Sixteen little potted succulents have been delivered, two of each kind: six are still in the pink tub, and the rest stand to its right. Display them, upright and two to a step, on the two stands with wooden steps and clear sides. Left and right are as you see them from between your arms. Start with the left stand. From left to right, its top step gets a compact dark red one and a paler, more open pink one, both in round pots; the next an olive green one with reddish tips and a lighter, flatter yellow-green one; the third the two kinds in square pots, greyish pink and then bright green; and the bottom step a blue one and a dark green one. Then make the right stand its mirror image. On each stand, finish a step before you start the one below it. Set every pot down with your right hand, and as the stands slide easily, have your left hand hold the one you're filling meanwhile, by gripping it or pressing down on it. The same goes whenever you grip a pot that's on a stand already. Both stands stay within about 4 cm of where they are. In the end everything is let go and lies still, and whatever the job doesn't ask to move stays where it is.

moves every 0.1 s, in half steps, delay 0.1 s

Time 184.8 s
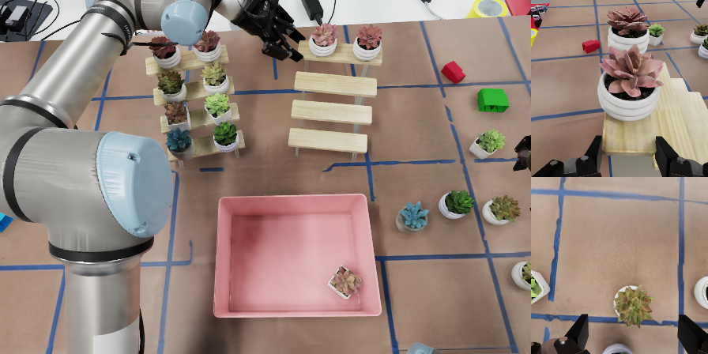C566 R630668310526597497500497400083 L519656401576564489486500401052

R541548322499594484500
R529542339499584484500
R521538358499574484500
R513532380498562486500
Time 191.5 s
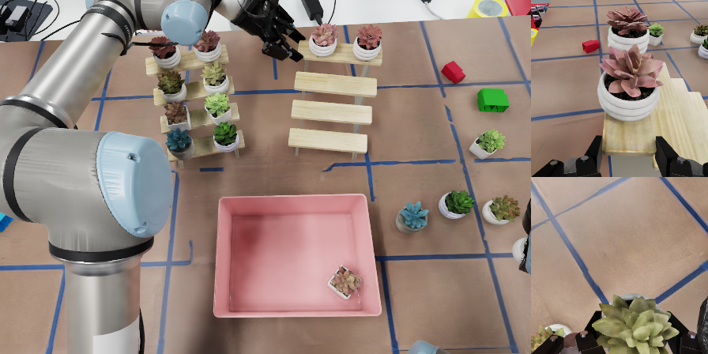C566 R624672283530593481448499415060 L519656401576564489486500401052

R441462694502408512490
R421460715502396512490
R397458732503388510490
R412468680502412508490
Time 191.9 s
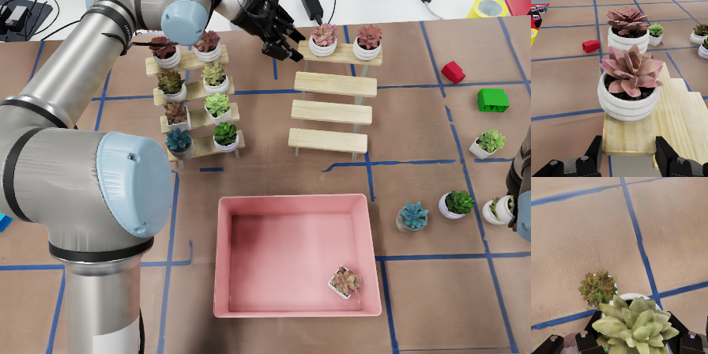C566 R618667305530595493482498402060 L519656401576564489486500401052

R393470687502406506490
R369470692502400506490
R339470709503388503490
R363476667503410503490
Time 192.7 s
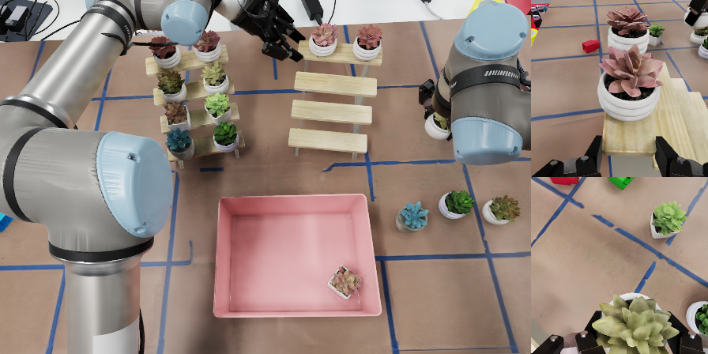C566 R587660350522596518560501420060 L519656401576564489486500401052

R312488627507410496490
R304490615507412496490
R288490612509408495490
R281492601511408494490
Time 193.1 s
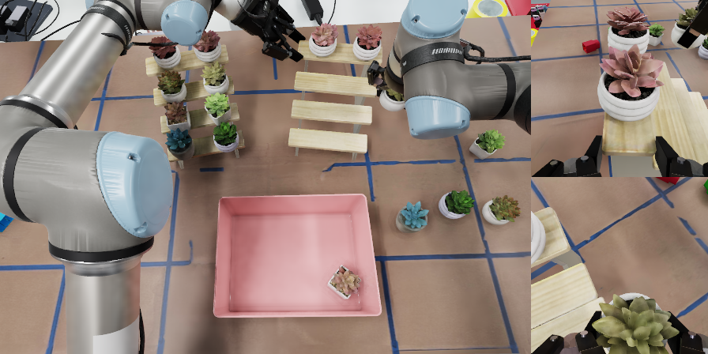C566 R567658365515595526584502445060 L519656401576564489486500401052

R289494588511414494490
R310496569509424495490
R342498552509438495490
R383500534505456496490
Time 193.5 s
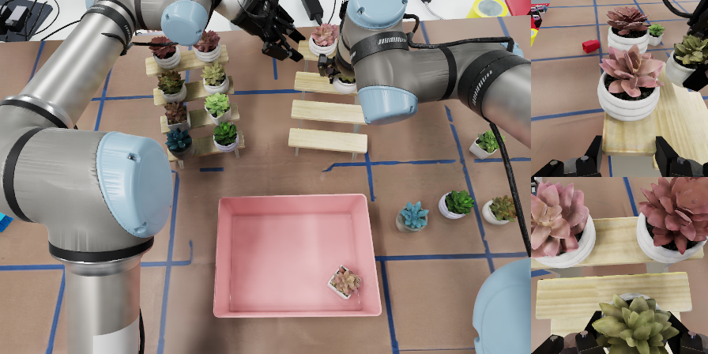C566 R539657378505594535599501483060 L519656401576564489486500401052

R423500521503472497490
R455500511502484499490
R477500506502492499490
R488502502
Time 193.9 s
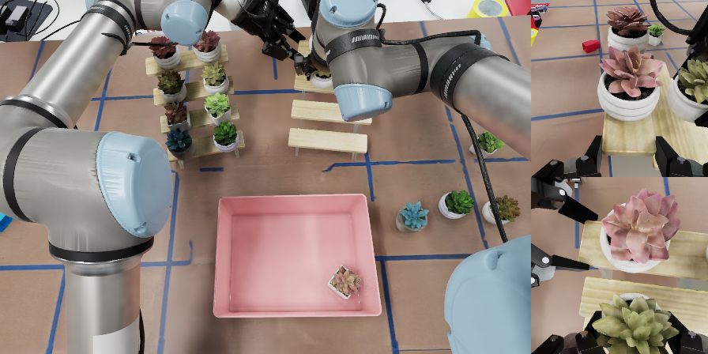C566 R528657381501593537600500498060 L519656401576564489486500401052

R494502500
R496502499
hold
hold
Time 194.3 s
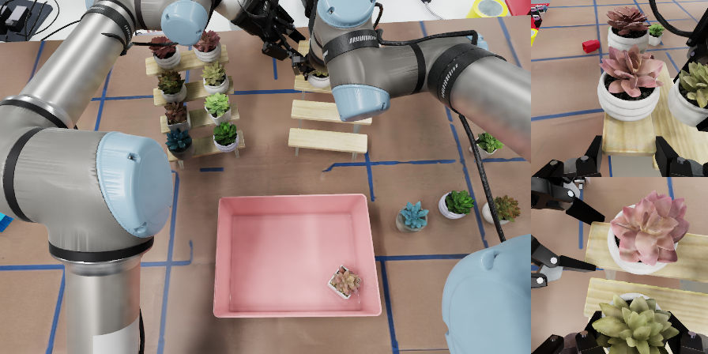C566 R527657382500593538600500499060 L519656401576564489486500401052

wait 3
R500510506
R499520515
R497528522
R495524523
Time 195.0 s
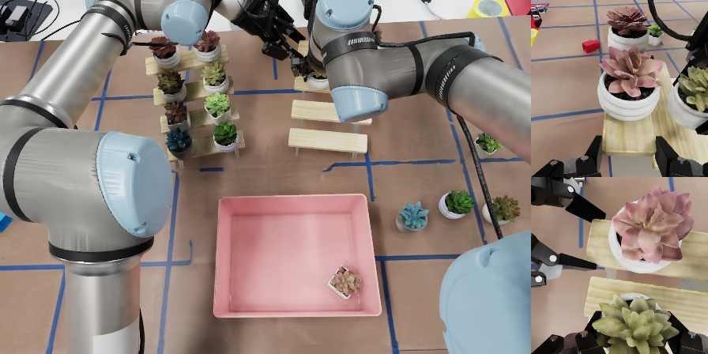C566 R527658382500593537600500499060 L519656401576564489486500401052

R497522522
R498522520
R501518516
R502514512
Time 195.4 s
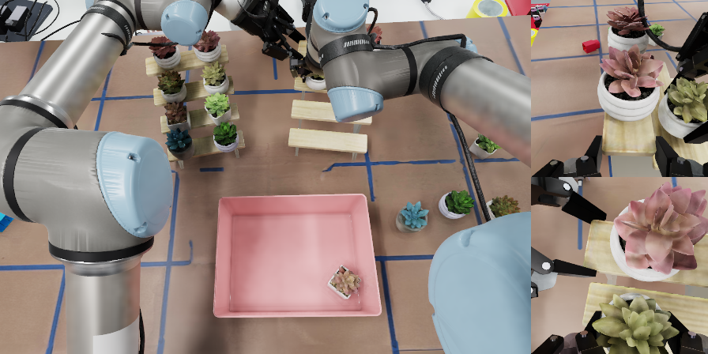C566 R526662384500593537600500499060 L519656401576564489486500401052

R501508510500500500517
R502502508500500500517
R502500506500500500517
R501498504500500500517
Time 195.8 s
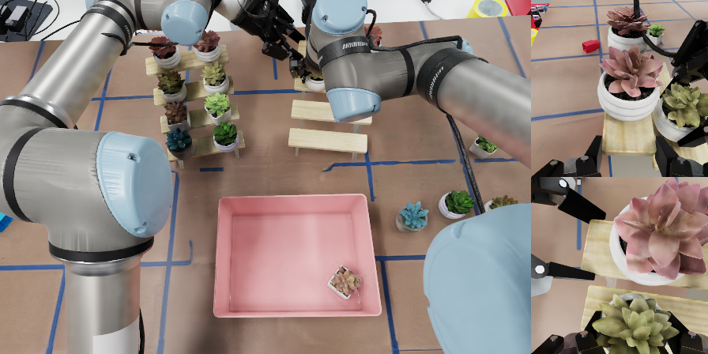C566 R526663385500593537600500499060 L519656401576564489486500401052

R501498504500500500517
hold
hold
hold
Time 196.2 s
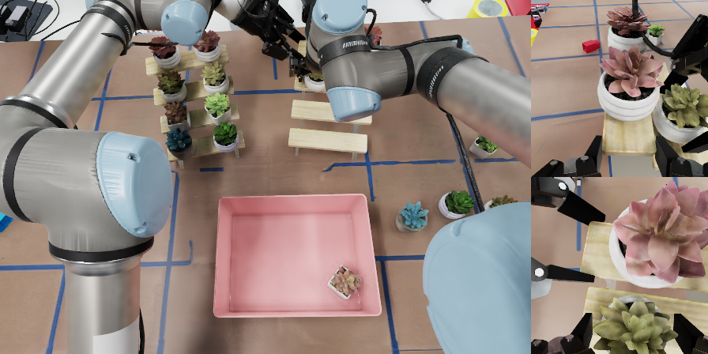C566 R526663386500593537600500499077 L519656401576564489486500401052

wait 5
R499484479
R500466460
R499442433
R499420412
R498408398500500500507
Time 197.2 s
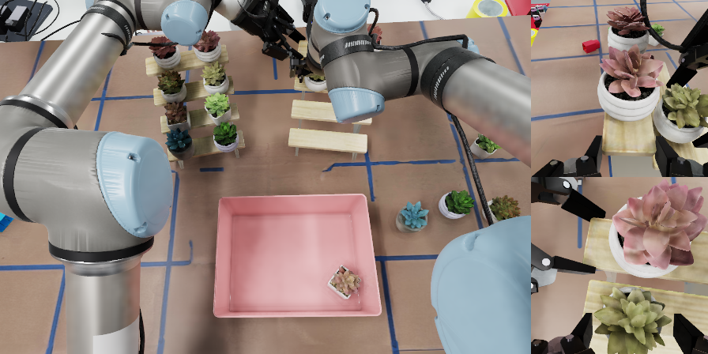C566 R526660382500593537600500499077 L519656401576564489486500401052

R499400389500500500507
R499422414500500500507
R499446439500500500507
R499468465
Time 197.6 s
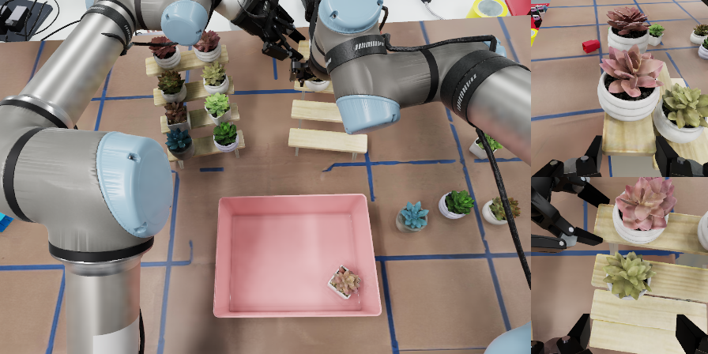C566 R526649370500593537600500499082 L519656401576564489486500401052

R500484481
R501492489
R500496494
hold
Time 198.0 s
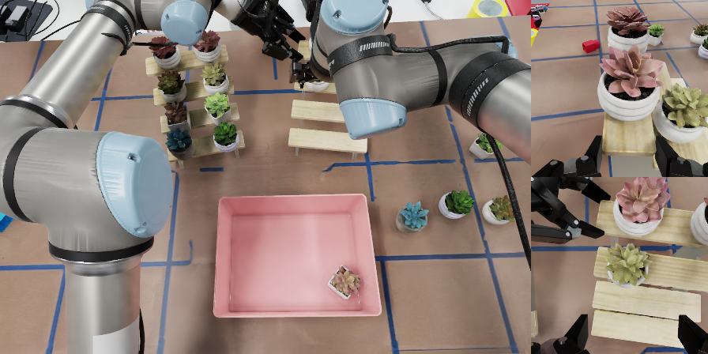C566 R526646367500593537600500499084 L519656401576564489486500401052

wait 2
R499502504
R499502504
R499502504
R499502504
hold
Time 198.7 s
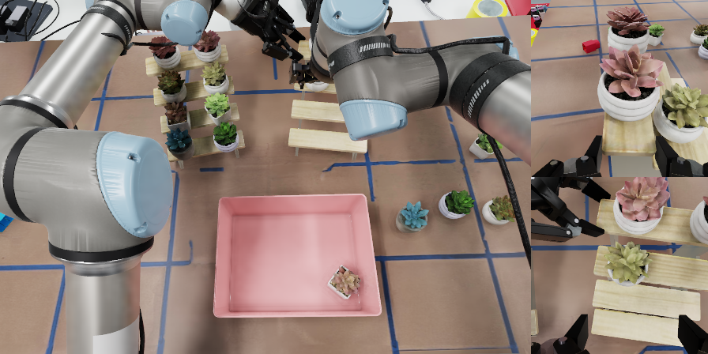C566 R526646367500593537600500499084 L519656401576564489486500401052

hold
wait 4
R523504499500504500500
R583518496500520500500
R671536484500542500500
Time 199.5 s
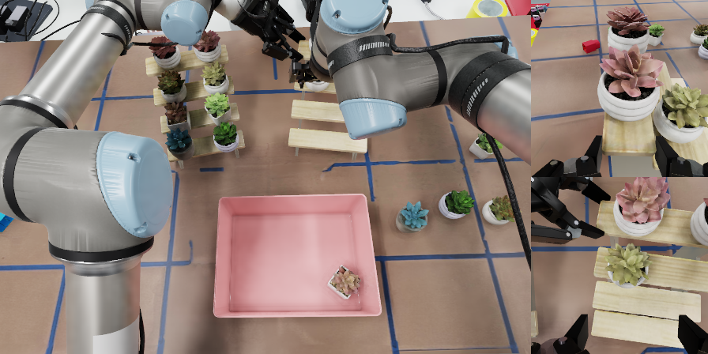C566 R526646367500593537600500499084 L519656401576564489486500401052

R769558460498568501500
R738550462498562501500
R796566426498578501500
R721550436500560500500
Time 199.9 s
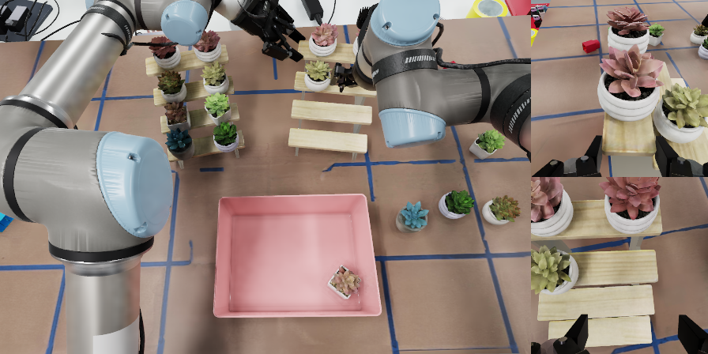C566 R552652365508593536597500477084 L519656401576564489486500401052

R774566393500578500500
R709550411500560500500
R754566364500580500500
R690550387500562500500
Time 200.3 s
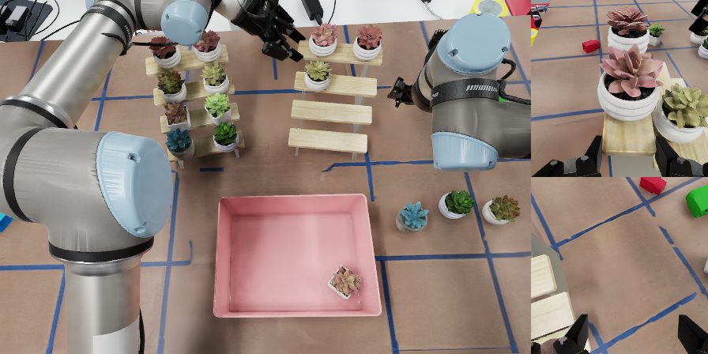C566 R582659355518593532587500451084 L519656401576564489486500401052

R723564340500578500500
R666550372500560500500
R683560333499572498500
R675562310499578498500
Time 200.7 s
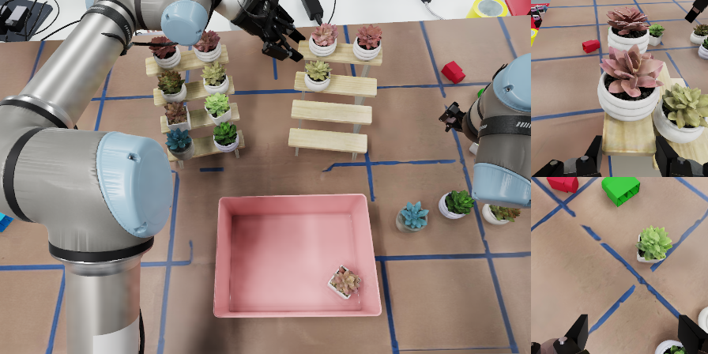C566 R607666339526593525569500428084 L519656401576564489486500401052

R636550344499562498500
R619548343501560497500
R583536376501546497500
R555526412502532499500
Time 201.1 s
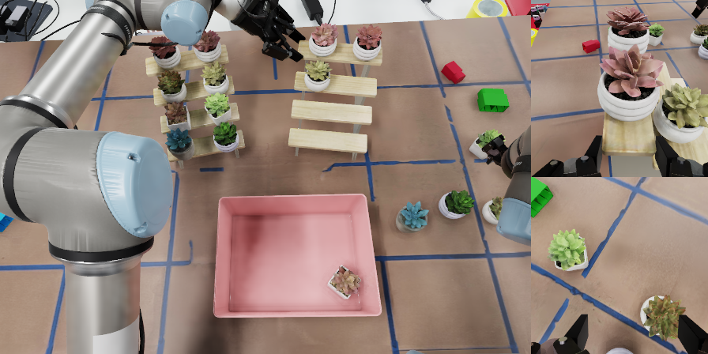C566 R625672320533593517547500412084 L519656401576564489486500401052

R534516443500520500500
R517508469500512500500
R507504483500506500500
R503502491
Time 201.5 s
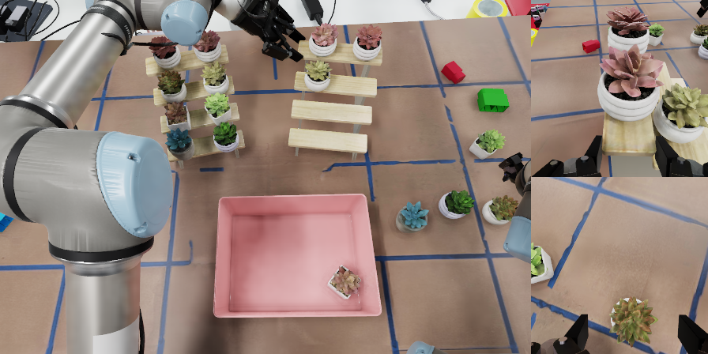C566 R630675312535593514537500407084 L519656401576564489486500401052

R501502496
hold
hold
hold
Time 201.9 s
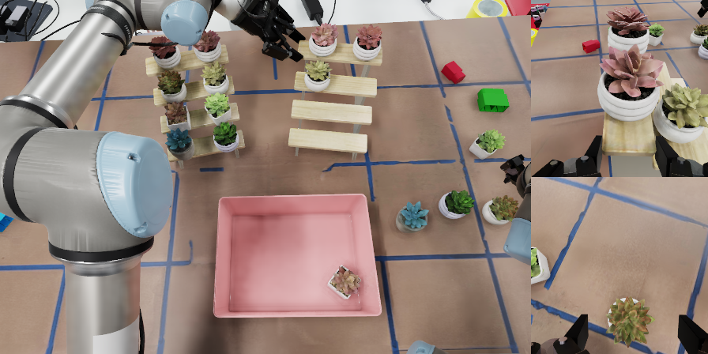C566 R631675311535593514536500407084 L519656401576564489486500401052

hold
R500512500
R500524500
R500536500
R500544500
R500548500
R500550500
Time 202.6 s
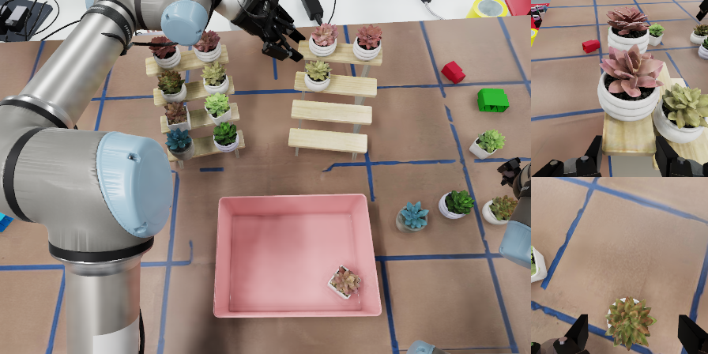C566 R631678311535593514536500407084 L519656401576564489486500401052

R500550500
R500544500
R500546500
R500546500
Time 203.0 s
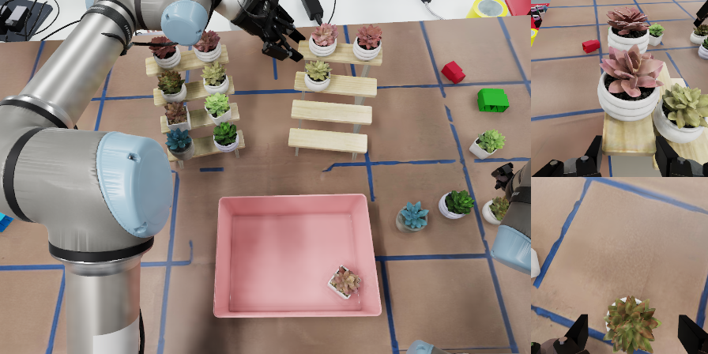C566 R631684311535593514536500407084 L519656401576564489486500401052

R500548500
R500550500
R500550500
R499552498
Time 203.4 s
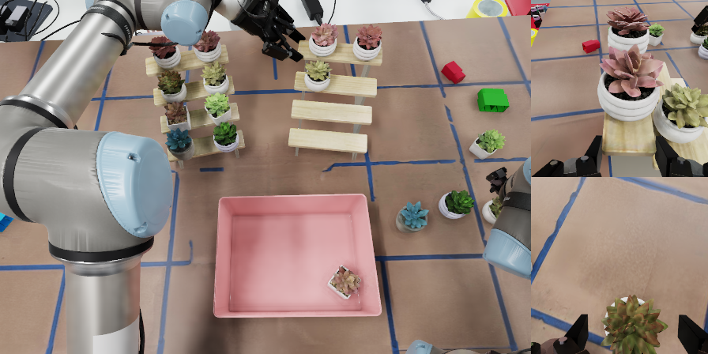C566 R631689311535593514536500407084 L519656401576564489486500401052

R499548498
R499540498
R500534500
R500524500500500500460
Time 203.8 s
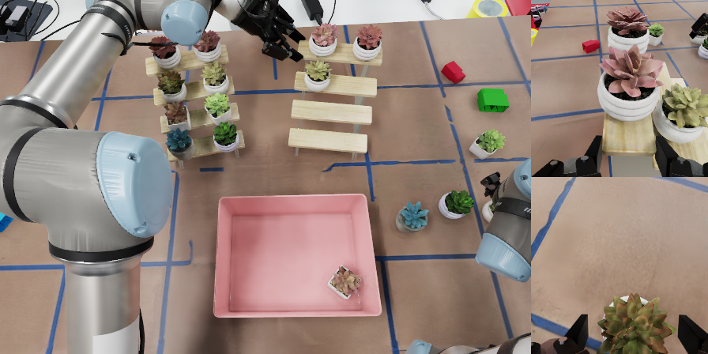C566 R631695311535593514536500407084 L519656401576564489486500401052

R500516500500500500460
R500510500500500500460
R497506499
R497506499498500501460
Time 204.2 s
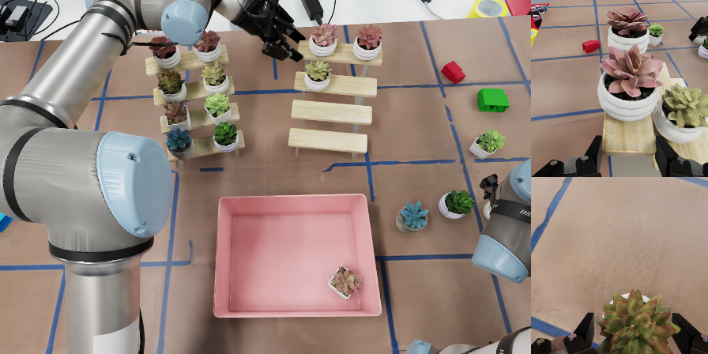C566 R631697311535592514536501407066 L519656401576564489486500401052

R497506497498500501460
R497506499498500501460
R497506499498500501460
R497506499
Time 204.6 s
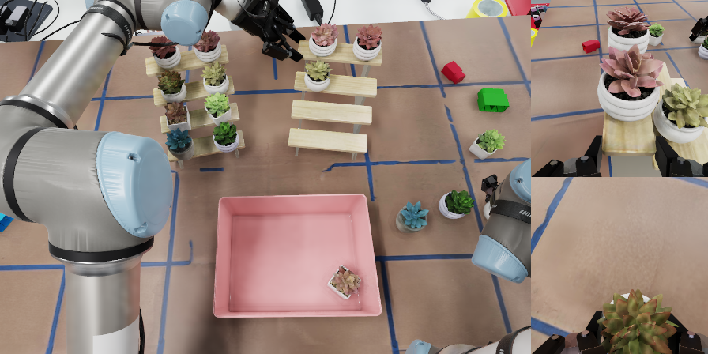C566 R631697311536592514536500407059 L519656401576564489486500401052

R497506499
R497504499
R497504499
R497480499
R497454499
R490418503
R487388513
R468380531
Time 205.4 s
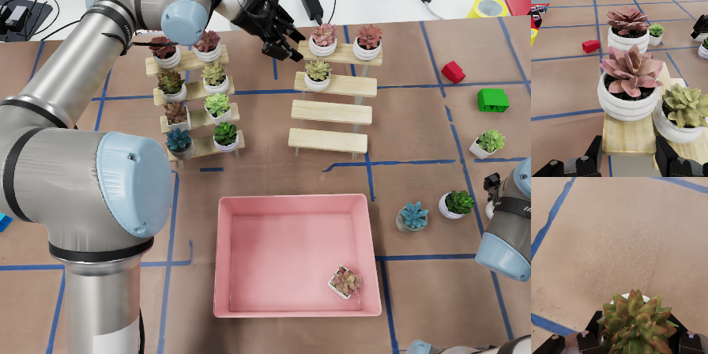C566 R631694311535593513536500407059 L519656401576564489486500401052

R450380546
R432388562
R419394573
R410398580
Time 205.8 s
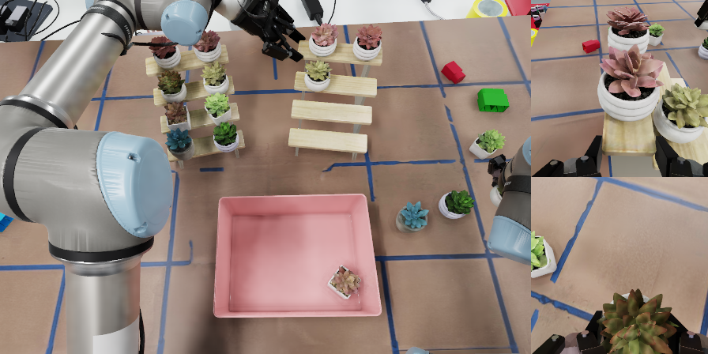C566 R625678316535593513536500407059 L519656401576564489486500401052

R407402583
R428426564
R450448546
R471470526
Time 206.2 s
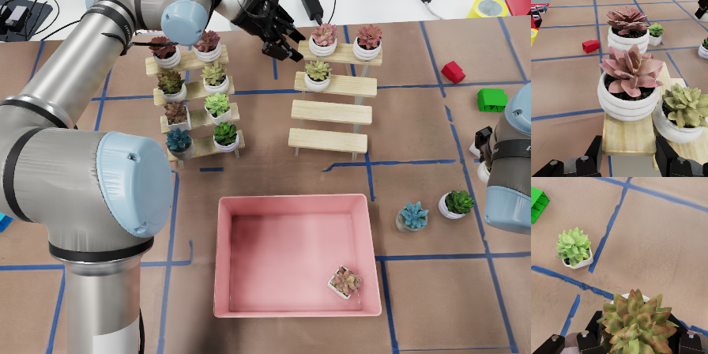C566 R615668325535593513536500407059 L519656401576564489486500401052

R485482513
R492490507
R497494505
R499496503
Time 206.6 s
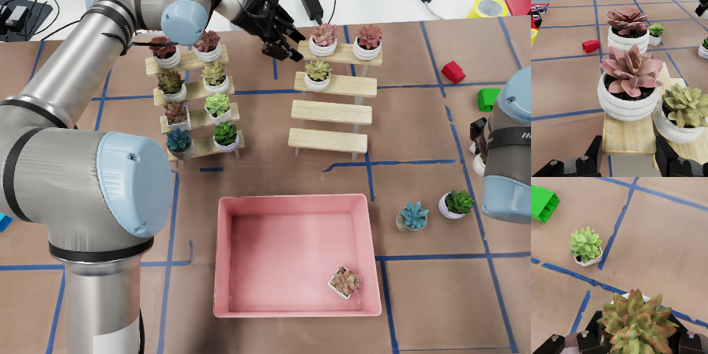C566 R613665327535593513536500407059 L519656401576564489486500401052

hold
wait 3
R494500508501494502490
R479498532499482503490
R452492566497464505490
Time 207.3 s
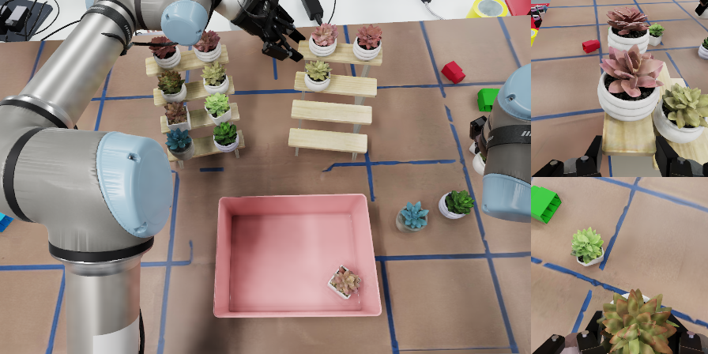C566 R612664327535593514536500407059 L519656401576564489486500401052

R419486606497442505490
R382482642496420506490
R347478668496400506490
R316476684497386503490
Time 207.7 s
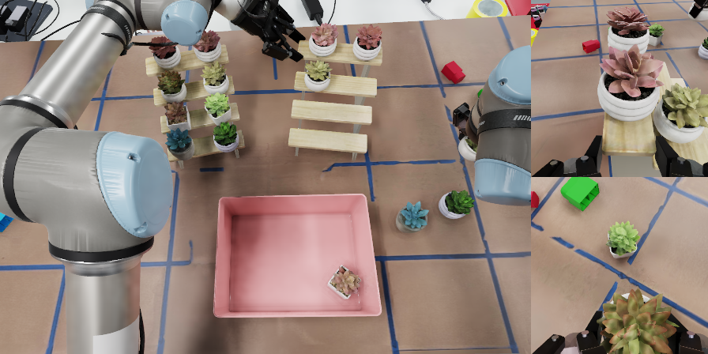C566 R606663336531593518551500414059 L519656401576564489486500401052

R349482644499408503490
R332482643501404502490
R318482638502402499490
R303482636504398499490
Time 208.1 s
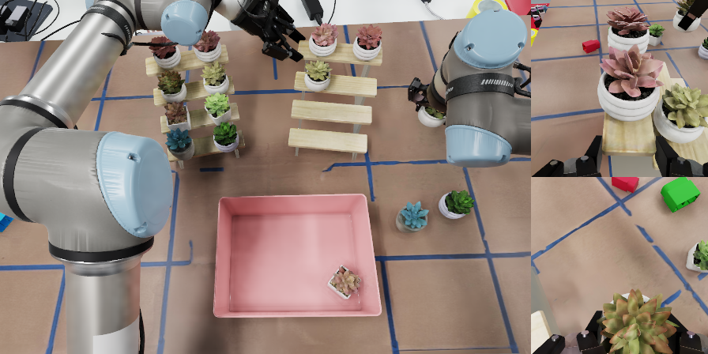C566 R585660358518594529585500447059 L519656401576564489486500401052

R300484627506400498490
R318486606506412498490
R357490576506432498490
R402494549504456499490
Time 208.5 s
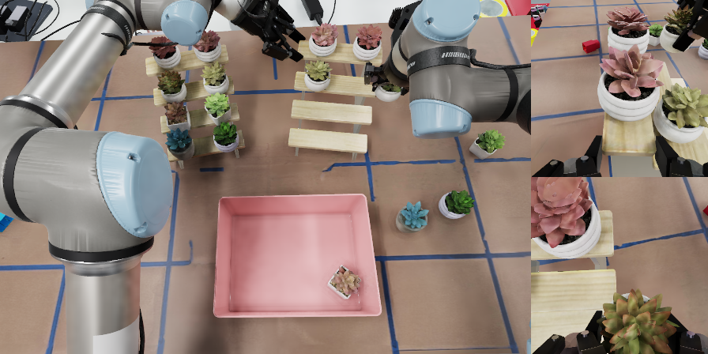C566 R562657373505593536599500485059 L519656401576564489486500401052

R442498528502474499490
R469500514502486499490
R485502507500494500490
R492504502
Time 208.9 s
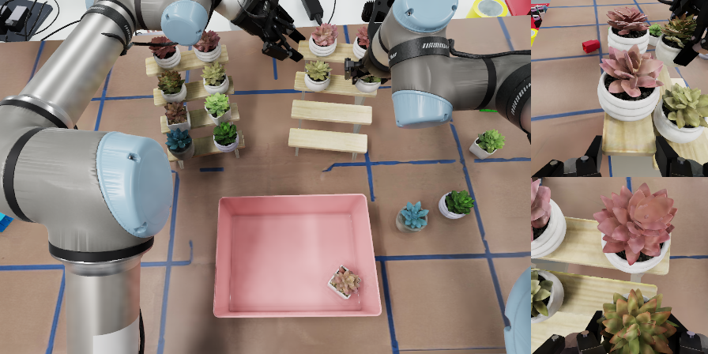C566 R553657378501593537600500499059 L519656401576564489486500401052

R496504501
R498504501
hold
hold
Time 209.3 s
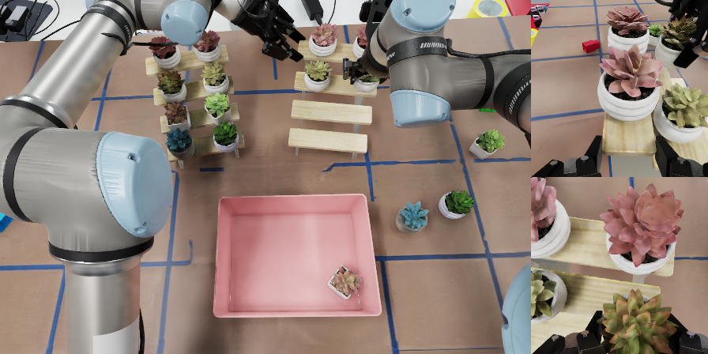C566 R552657378500593537600500500059 L519656401576564489486500401052

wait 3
R498508507
R497518516
R495526523
R497524522
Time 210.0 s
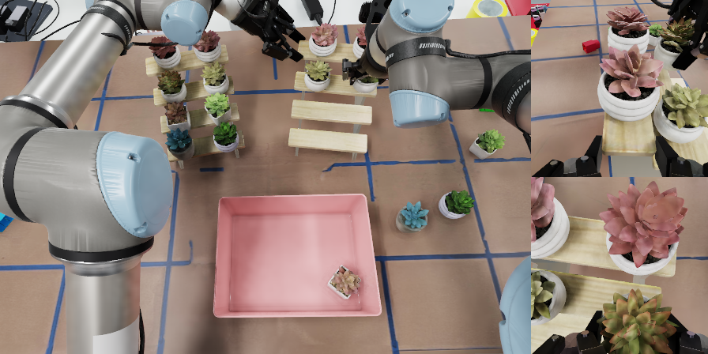C566 R552658379500593537600500500059 L519656401576564489486500401052

R498526520
R499526517
R500522513
R501516510
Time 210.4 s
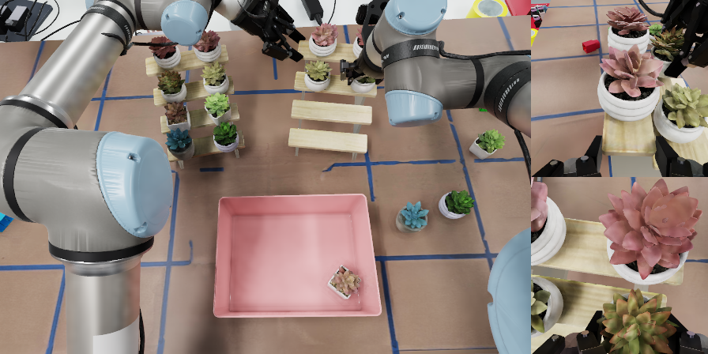C566 R552661381500593537600500500059 L519656401576564489486500401052

R500510506500502500518
R501506504500502500518
R501502502500502500518
R501502502502500499518
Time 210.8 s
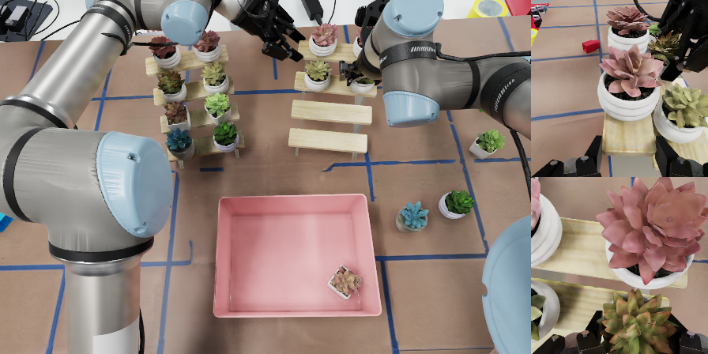C566 R552663382500593537600500499059 L519656401576564489486500401052

R500500500502500499518
hold
hold
hold
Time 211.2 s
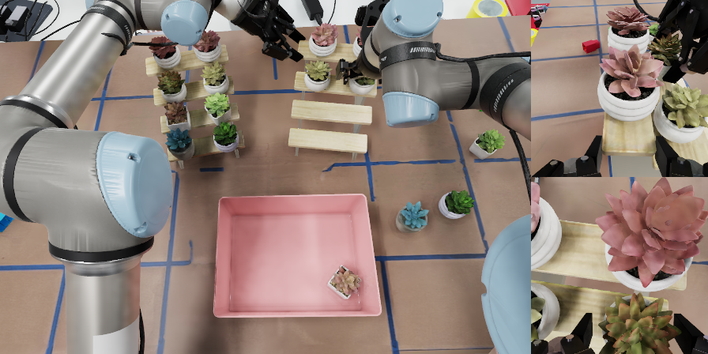C566 R552663382500593538600500499077 L519656401576564489486500401052

hold
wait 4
R501482483
R501466464
R502442441
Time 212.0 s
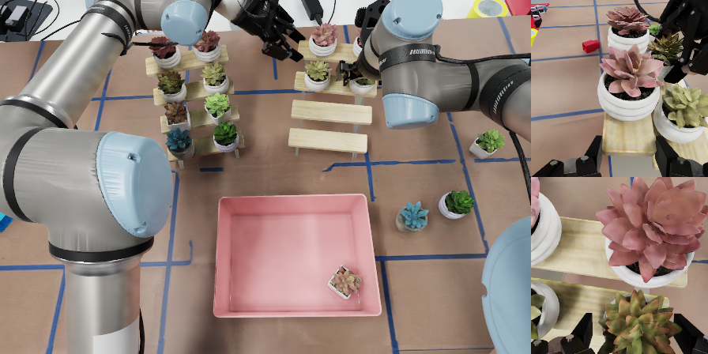C566 R552663381500593538600500499077 L519656401576564489486500401052

R504424421
R521412415
R538406416
R562406427500500500507
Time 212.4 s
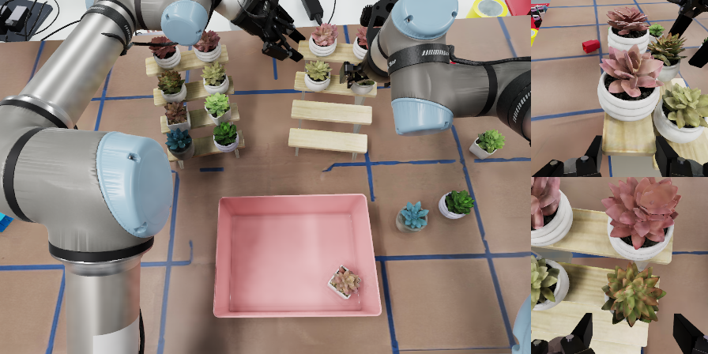C566 R553655373500593538600500499077 L519656401576564489486500401052

R581408440500500500507
R569432459500500500507
R551454475500500500507
R529474486
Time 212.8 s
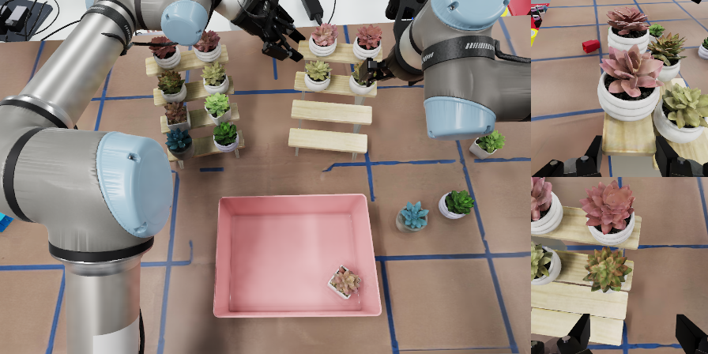C566 R561644365501593538600500499082 L519656401576564489486500401052

R515486493
R508494498
R504496499
hold
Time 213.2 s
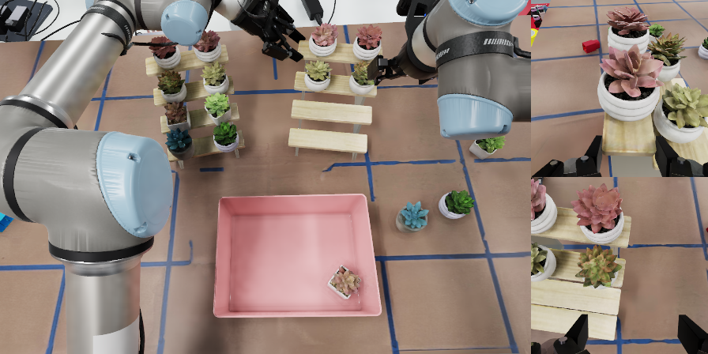C566 R563642364501593538600500499083 L519656401576564489486500401052

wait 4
R532518506498510501500
R614560515498538501500
R727616512498576501500
R714608510498572501500
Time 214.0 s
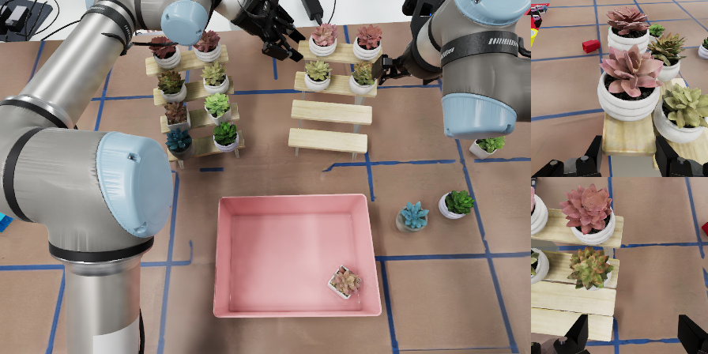C566 R565642364501593537600500497084 L519656401576564489486500401052

R792646486498598501500
R725612481500576500500
R775636452500594500500
R706602455500572500500
